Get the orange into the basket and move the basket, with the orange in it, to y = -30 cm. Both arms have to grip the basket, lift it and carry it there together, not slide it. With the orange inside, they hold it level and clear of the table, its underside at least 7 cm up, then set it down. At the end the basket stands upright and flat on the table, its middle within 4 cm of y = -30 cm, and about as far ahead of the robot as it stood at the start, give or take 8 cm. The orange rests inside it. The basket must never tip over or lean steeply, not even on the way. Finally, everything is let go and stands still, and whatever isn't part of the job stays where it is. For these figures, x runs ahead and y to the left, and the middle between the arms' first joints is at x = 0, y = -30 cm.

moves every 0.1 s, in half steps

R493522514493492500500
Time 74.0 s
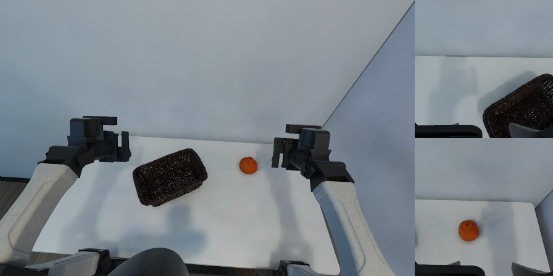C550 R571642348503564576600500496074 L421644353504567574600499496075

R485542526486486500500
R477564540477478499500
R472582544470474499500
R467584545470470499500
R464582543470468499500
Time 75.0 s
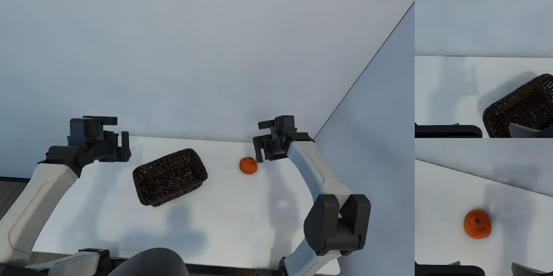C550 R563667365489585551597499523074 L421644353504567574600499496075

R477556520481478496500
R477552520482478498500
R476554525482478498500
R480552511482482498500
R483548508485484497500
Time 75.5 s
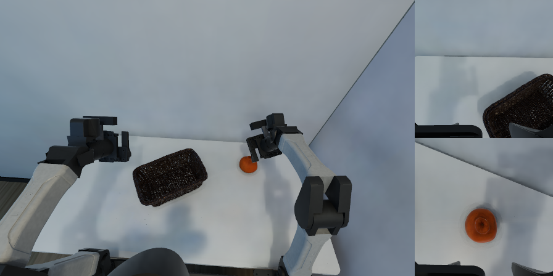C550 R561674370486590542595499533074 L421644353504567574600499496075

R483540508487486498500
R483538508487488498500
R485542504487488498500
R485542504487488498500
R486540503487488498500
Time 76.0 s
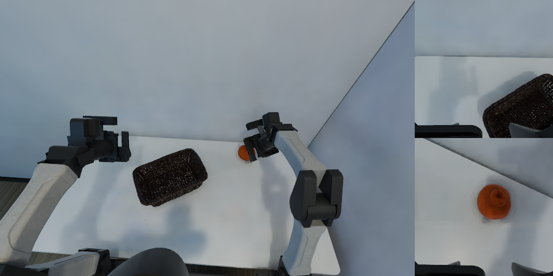C550 R559677372486591538593499537074 L421644353504567574600499496075

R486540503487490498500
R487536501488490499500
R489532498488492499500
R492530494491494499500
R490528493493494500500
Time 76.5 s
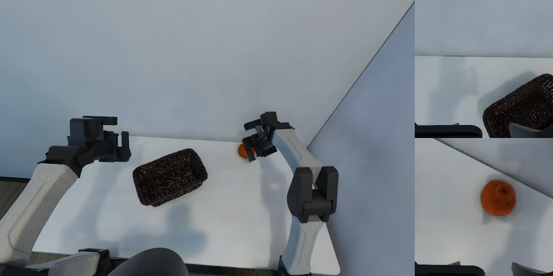C550 R559679373486592536592499539074 L421644353504567574600499496075

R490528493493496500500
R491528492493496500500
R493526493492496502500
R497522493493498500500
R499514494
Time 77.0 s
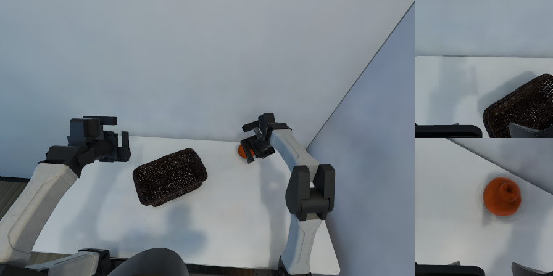C550 R558682373486593533591500541074 L421644353504567575600499496075

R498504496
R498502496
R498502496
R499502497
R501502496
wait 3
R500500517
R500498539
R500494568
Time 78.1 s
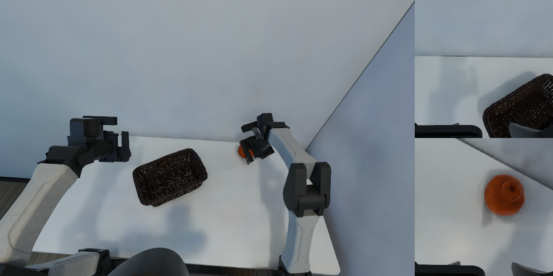C550 R557683374486595529591501541074 L421644353504567575600499496075

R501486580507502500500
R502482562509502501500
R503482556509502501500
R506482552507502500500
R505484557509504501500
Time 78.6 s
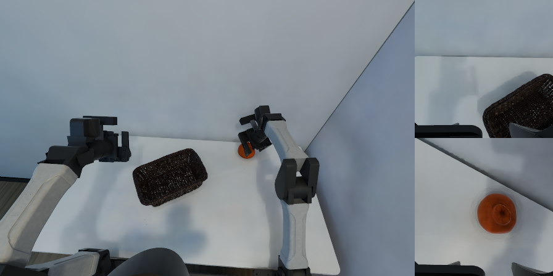C550 R557683384485594529591501541074 L421644353504567575600499496075

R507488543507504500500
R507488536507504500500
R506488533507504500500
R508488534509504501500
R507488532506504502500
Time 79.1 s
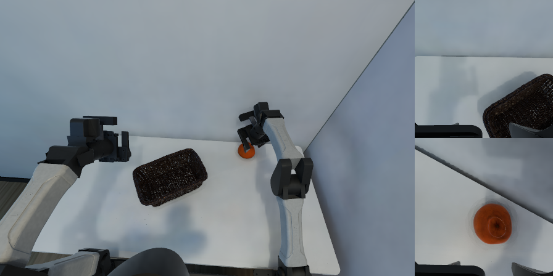C550 R556682390485594531591501541074 L421644353504567575600499496075

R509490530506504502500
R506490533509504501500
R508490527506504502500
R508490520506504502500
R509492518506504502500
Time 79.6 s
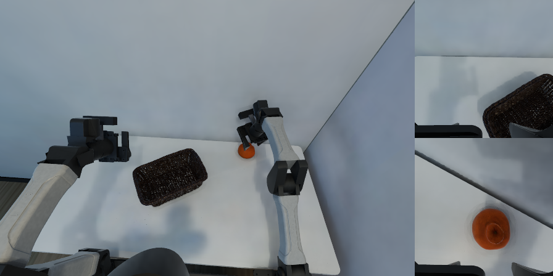C550 R556682393485594531591501542074 L421644353504567575600499496075

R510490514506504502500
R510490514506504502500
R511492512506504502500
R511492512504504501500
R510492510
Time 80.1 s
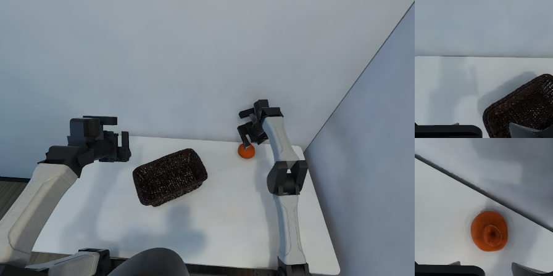C550 R557682394485593533591501541074 L421644353504567575600499496075

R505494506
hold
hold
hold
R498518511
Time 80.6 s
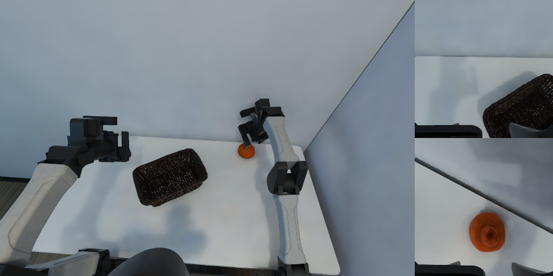C550 R557681395485593534592500540074 L421644353504567575600499496075

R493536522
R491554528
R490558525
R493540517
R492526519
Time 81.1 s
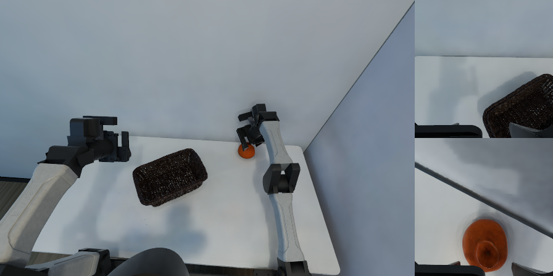C550 R557692399485593532592501539074 L421644353504567575600499496075

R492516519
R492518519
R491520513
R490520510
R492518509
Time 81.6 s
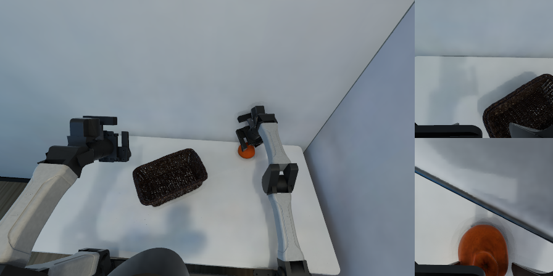C550 R557696401485593533592501539074 L421644353504567575600499496075

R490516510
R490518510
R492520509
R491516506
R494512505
